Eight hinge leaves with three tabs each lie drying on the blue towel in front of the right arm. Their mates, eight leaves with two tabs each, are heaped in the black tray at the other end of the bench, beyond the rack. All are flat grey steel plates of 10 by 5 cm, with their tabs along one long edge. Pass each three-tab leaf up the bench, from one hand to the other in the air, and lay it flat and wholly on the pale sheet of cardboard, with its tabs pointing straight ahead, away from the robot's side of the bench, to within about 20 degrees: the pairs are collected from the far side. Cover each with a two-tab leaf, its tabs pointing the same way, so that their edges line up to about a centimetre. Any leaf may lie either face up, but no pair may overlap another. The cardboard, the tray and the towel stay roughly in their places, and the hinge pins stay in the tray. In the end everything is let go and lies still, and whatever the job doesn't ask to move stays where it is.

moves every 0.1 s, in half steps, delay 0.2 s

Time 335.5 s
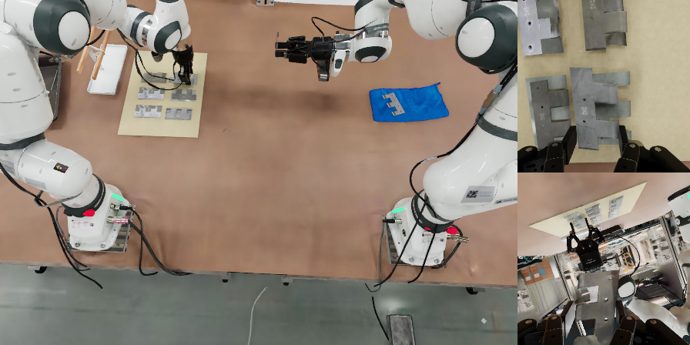C568 R517709443400505503496464407051e627620370 L438762451499600497509503600051e395618375

R470536511476500505490 L513526529
R470536509476500505490 L513526529
R470538509476500505490 L513526529
R474540509478498503490 L513526529
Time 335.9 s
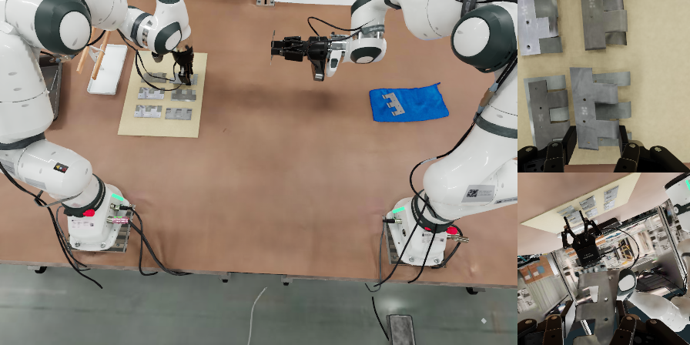C568 R514709443400501503497460408051e627622371 L438763451499600497509503600051e395619376

R480542507482498501490 L513524529
R486542507484498499490 L513524529
R488540505484498497490 L513522529
R490540504486498497490 L513522529
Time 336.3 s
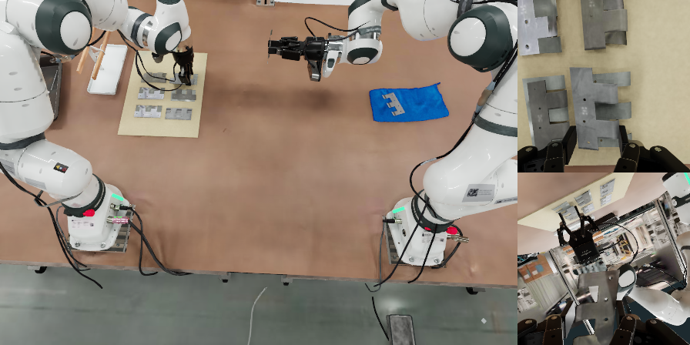C568 R512709444400498503498457410051e626623373 L438763451499600497509503600051e395619376

R490540504486498497490 L513522529
R490540502486498497490 L513522529
R490542502486498497490 L511522526
R490542502486498497490 L509518518
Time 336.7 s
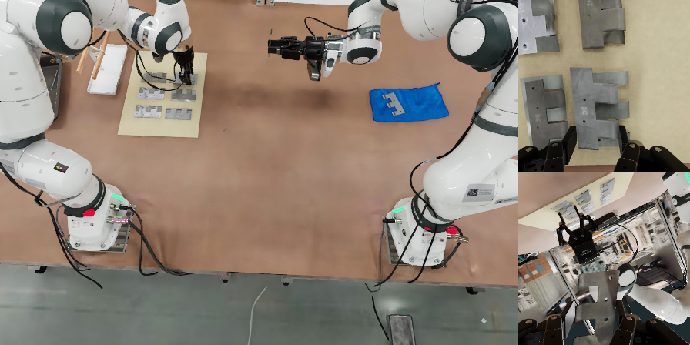C568 R512708444400498503498457410051e626623373 L438764453500600498508502600051e395620377

R490542502486498497490 L504510510
R490542502486498497490
R490542502486498497490 L500494498
R490540502488498497490 L498494496
